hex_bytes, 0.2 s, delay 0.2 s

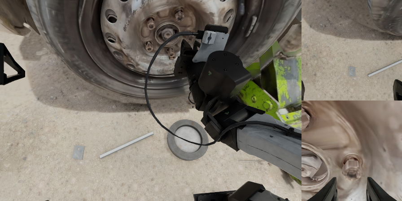R 118 289 349, -8 3 100, 99 13 7, 33. L -298 244 198, -1 88 48, 100 -1 5, 98. Camera 699, 3 86 51, 100 -4 0

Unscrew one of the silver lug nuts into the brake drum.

7FA801828800800800A8D800800800800800800000
